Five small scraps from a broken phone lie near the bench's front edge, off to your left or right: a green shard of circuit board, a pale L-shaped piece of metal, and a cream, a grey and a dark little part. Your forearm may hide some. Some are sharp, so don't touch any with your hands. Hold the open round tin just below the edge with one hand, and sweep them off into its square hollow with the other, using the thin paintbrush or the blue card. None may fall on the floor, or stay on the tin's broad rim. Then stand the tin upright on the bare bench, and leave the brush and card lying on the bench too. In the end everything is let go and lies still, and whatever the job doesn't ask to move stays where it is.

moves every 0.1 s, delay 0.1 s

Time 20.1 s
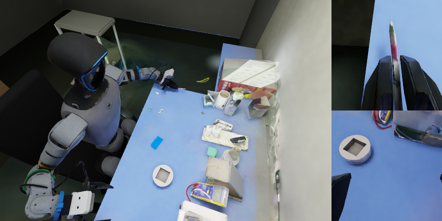C555 R463644263583556509509504400082e402641282 L526686421588545483483497402009e448652406

L507517516501491503492
L503521510501495502492
L502520506501497501492
L499518501
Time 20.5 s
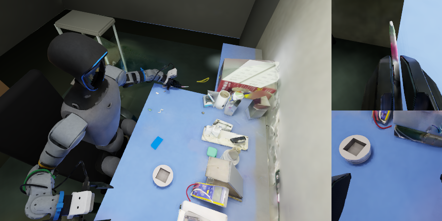C555 R463644263583556509509504400082e402641282 L529690426589545493493497400009e453653404

L498513496
L498510493
L498508486
L498507481
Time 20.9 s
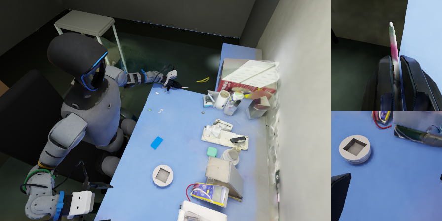C555 R463644263583556509509504400082e402641282 L528692426589545493494498400008e453654403

L498506473501502503492
L499505467
L500503465
L500502466
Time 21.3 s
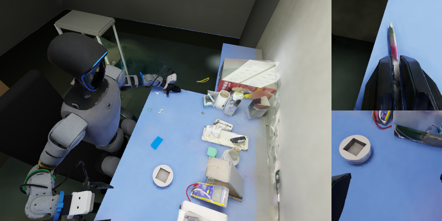C555 R463644263583556509509504400082e402641282 L528693417588547493493498400008e449656400

L500502468
L499503467
L499502467
L499502467
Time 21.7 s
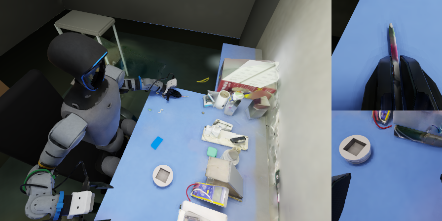C555 R463644263583556509509504400082e402641282 L527693407588547493493498400008e446658397

L499502467
L499503467
L499503473
L499502478
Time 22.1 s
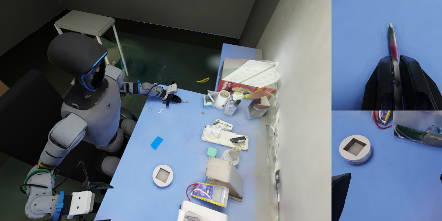C555 R463644263583556509509504400082e402641282 L527693398588547493493498400008e444660393

L500502484
L500502487
L500501493
L500499496
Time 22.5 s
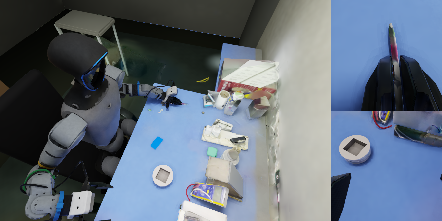C555 R463644263583556509509504400082e402641282 L527693395588547493493499400008e444660393

L500493501
L501487505
L495488516499504499492
L488492525499508499492
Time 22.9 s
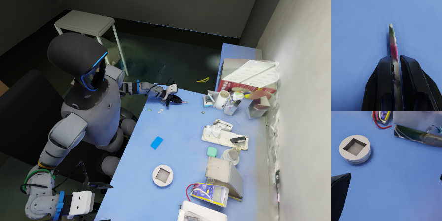C555 R463644263583556509509504400082e402641282 L527690398588547492491500400008e443659395

L489496524499507499492
L490496522498507499492
L491497520498506499492
L491498520499506499492
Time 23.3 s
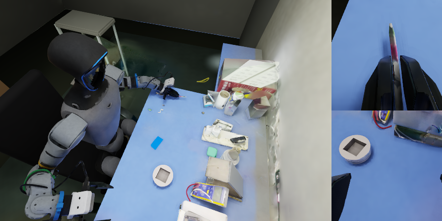C555 R463644263583556509509504400082e402641282 L523688408587546484482499402008e442655400

L492499516499505500492
L493500514499504500492
L494501511
L495501509500501500492
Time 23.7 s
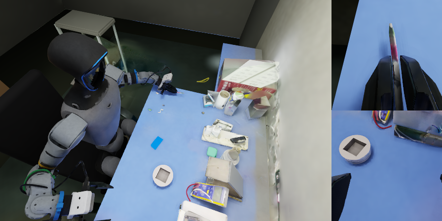C555 R463644263583556509509504400082e402641282 L520687413587545479477499403008e442653403

L496500507500502500492
L496500508
L496501508500502501492
L495501508
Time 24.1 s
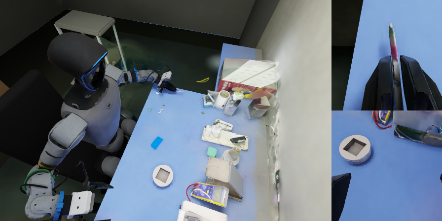C555 R463644263583556509509504400082e402641282 L519686416586545477474499403008e442652404

L496502506
L497502503
L499502501
hold
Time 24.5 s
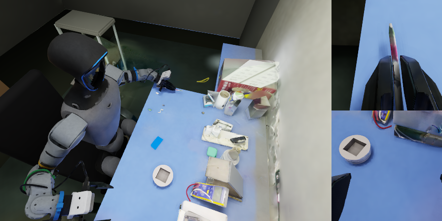C555 R463644263583556509509504400082e402641282 L519687417586545476474499403008e442652405

hold
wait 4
L500504498499503499492
L500508496499505499492
L500513494500507499492
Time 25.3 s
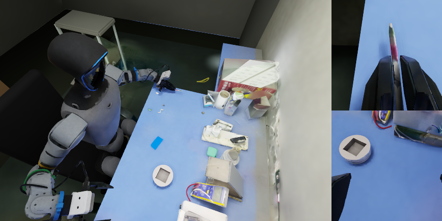C555 R463644263583556509509504400082e402641282 L519687417586544474472498404008e444652405

L499517493501509499492
L498516495501507500492
L497515497501504501492
L496511496
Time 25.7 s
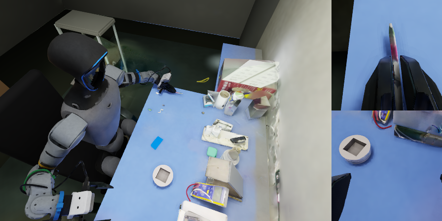C555 R463644263583556509509504400082e402641282 L519692415585542468466498406008e447653404

L497507494
L495506489
L494505483
L492504476500498502492
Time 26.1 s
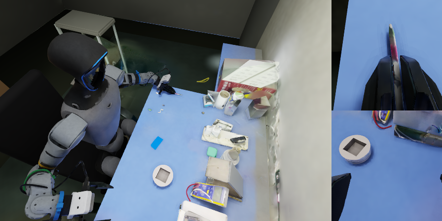C555 R463644263583556509509504400082e402641282 L518693413585542468465498406008e445654402

L491503470500495501492
L493501468501493500492
L495499469501493500492
L496499470501493500492
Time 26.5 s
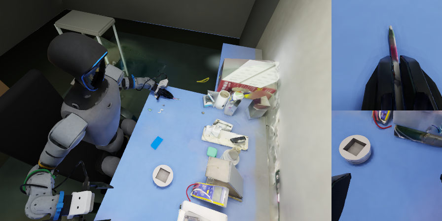C555 R463644263583556509509504400082e402641282 L515693404587543476474498403008e437656398

L496500471501493500492
L497500476501495500492
L498500482501497501492
L498501488
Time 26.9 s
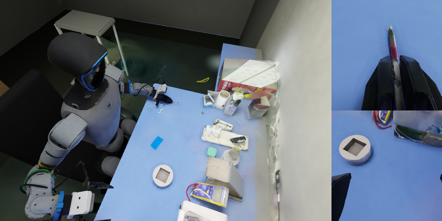C555 R463644263583556509509504400082e402641282 L514693397589543483482498402008e433657393

L498501491
L498500495
L499499499
L500493503
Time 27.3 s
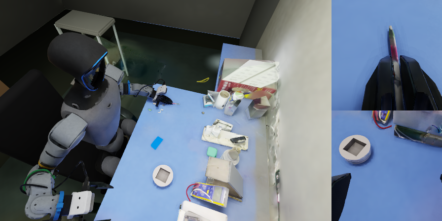C555 R463644263583556509509504400082e402641282 L514693396589543484483498401008e432657392

L500487507
L506486496500504501492
L512488485500508502492
L515491477500511504492
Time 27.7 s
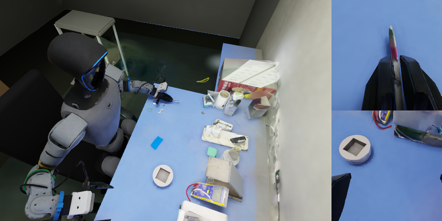C555 R463644263583556509509504400082e402641282 L516688397588545482480500402008e434656395

L514493475500512504492
L511495478500511504492
L508496481499509503492
L506497484499507503492
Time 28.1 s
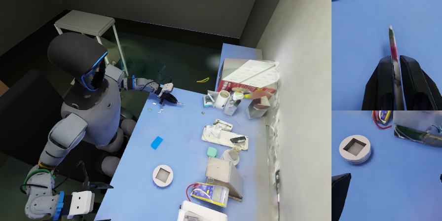C555 R463644263583556509509504400082e402641282 L521686391583548471467500405008e439656398

L503499488499505502492
L503499490500504502492
L504498490500504501492
L505497489500504501492
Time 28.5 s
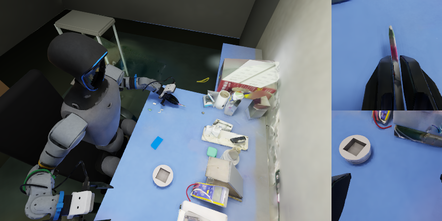C555 R463644263583556509509504400082e402641282 L523685389580550468463500407008e442656400

L504497489500505501492
L504497489500505501493
L503498491499504501493
L501499493
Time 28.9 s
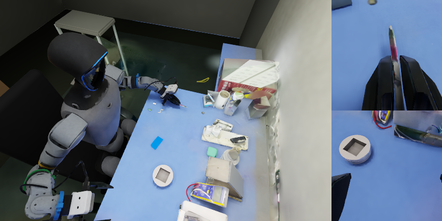C555 R463644263583556509509504400082e402641282 L524684386579551465459500409008e444656401

L500500495
L500501496
L500500496
L500500496
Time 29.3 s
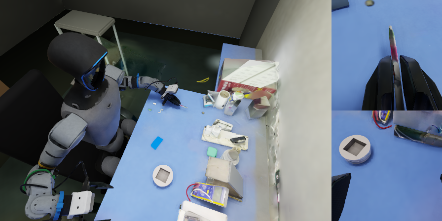C555 R463644263583556509509504400082e402641282 L524684386578551464459499409008e445656401

L500500497
L500500498
hold
hold
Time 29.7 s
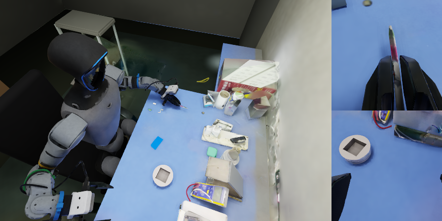C555 R463644263583556509509504400082e402641282 L524684385578551463458498409008e445656401

hold
L499500496500503500493
L498500493500506500493
L495502487501513500493
L494503484501518500493
L492505481502521501493
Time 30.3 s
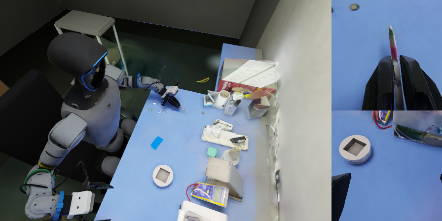C555 R463644263583556509509504400082e402641282 L523684380572550452446498416008e446655402

L491505480502522501493
L491505480501522501493
L491506480501522501493
L491506481501522500493
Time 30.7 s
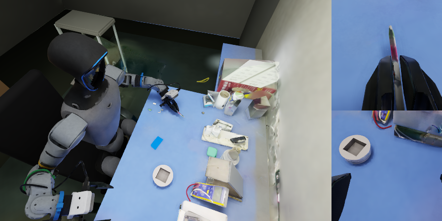C555 R463644263583556509509504400082e402641282 L520684372556550434425498434008e450653404

L490506481502522500493
L490506481502522501493
L490506481502522501493
L490507482502522501493
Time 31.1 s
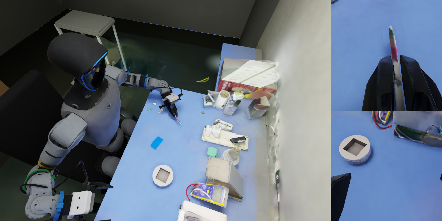C555 R463644263583556509509504400082e402641282 L517685364536550422410498457008e456652404

L490507482502522501493
L490507482502522501493
L490507483502522501493
L490507483502522501493
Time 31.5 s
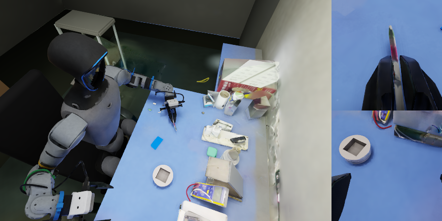C555 R463644263583556509509504400082e402641282 L514686356513551415401499484008e464652402

L490507483502522500493
L490507483502521500495
L490507485502519501500
L493506491502513501500
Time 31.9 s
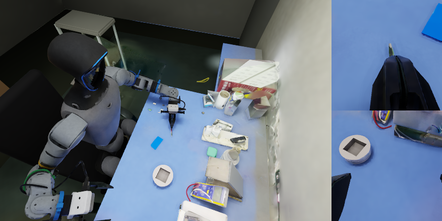C555 R463644263583556509509504400082e402641282 L511687350493552415400500508000e470652399

L500500500500500500500
L500500500500500500500
L502498499
L504497498
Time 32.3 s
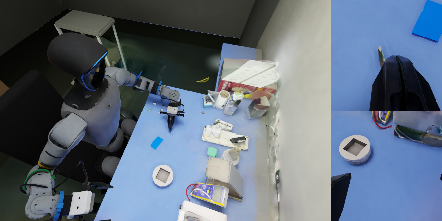C555 R463644263583556509509504400082e402641282 L510688349487552416401500515000e472652397

hold
hold
L502499500
L502497490501499500514
L501496480501499500507
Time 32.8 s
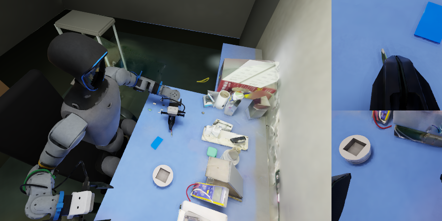C555 R463644263583556509509504400082e402641282 L510688348487552416401499515003e473653396

L500494469503499499507
L500493463504499499500
L500492460505499499500
L500495472504500500500
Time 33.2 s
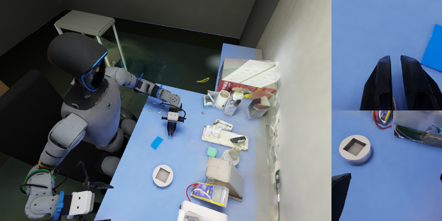C555 R463644263583556509509504400082e402641282 L510685335488555417401499514010e474654393

L499496473504500500508
L499495468504499499508
L499493461504499499505
L500495472504499499500
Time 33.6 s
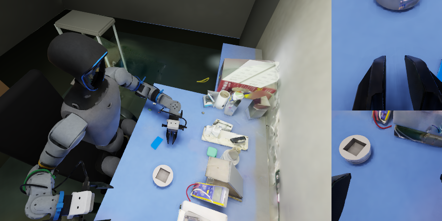C555 R463644263583556509509504400082e402641282 L510683324488558419401498514018e477654386

L500496472505499499509
L500495468505499499508
L500493461505499499500
L501497473504499499500
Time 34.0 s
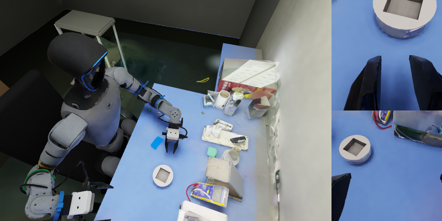C555 R463644263583556509509504400082e402641282 L509680312488561422401499514025e481654378

L501499475504498499509
L501497474504498499509
L500495472504499499505
L501497478504499499500
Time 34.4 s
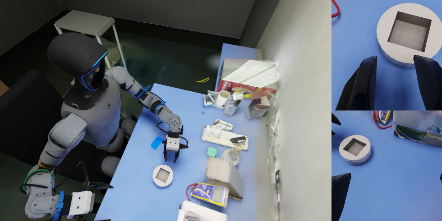C555 R463644263583556509509504400082e402641282 L509678302489564424401498512034e484652370

L501499483503499499500
L502499488
L502498489
L502497490502500498500
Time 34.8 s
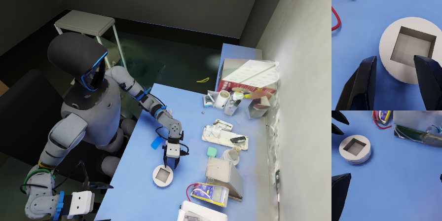C555 R463644263583556509509504400082e402641282 L509678298490566425401497511034e485650364

L501497489
L501498490
L501497490
L501496490501500498500
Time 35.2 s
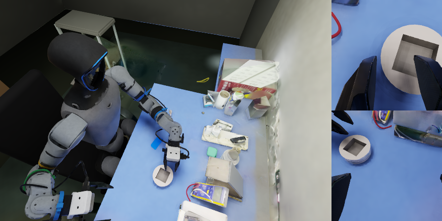C555 R463644263583556509509504400082e402641282 L509678295490567426401497511034e485649362

L501497492
L501498495
L501498498
L501497497
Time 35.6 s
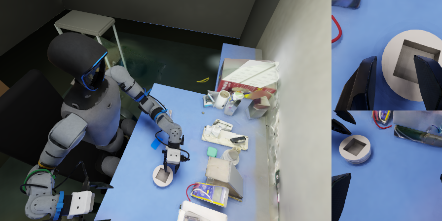C555 R463644263583556509509504400082e402641282 L509678293490567426401497510034e485648360

L501496497
L501497498
hold
hold
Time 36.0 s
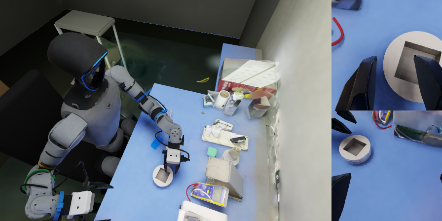C555 R463644263583556509509504400082e402641282 L510677293491567427401499511034e486647360

hold
L500502499503501500500
L500505498505501500500
L500514498511503499500
L500522499516504499500
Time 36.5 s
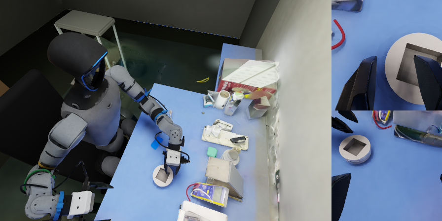C555 R463644263583556509509504400082e402641282 L510678292491571430401500512034e486645357

L501525499515504499500
L501526502513502499500
L501523504508501500500
L502520504504500500500
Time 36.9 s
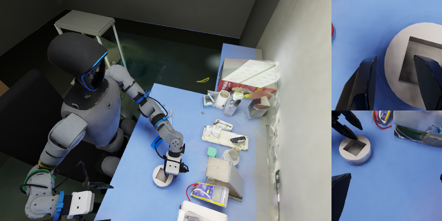C555 R463644263583556509509504400082e402641282 L509685290489581442401499517034e487641351

L502514503
L501509502
L501504501500500500494
L500503501500500500494
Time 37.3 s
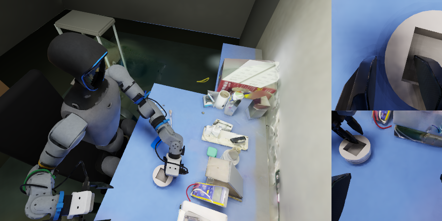C555 R463644263583556509509504400082e402641282 L510689291489582443401499517032e486641350

hold
hold
hold
hold
L500501500500500501471
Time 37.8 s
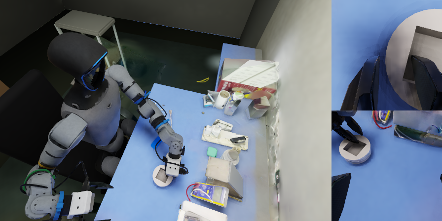C555 R463644263583556509509504400082e402641282 L510689291490582443401499517029e486641350

L500501500500500500471
L500501501500499501480
L500500501500499500480
L500501501500499500480
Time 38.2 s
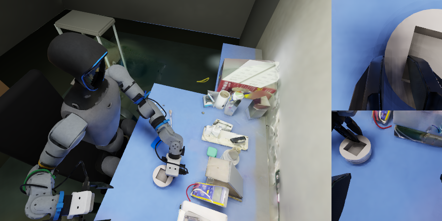C555 R463644263583556509509504400082e402641282 L510689291490581443401499517021e486641350

L500496500
L501491501
L500483500
L500478499
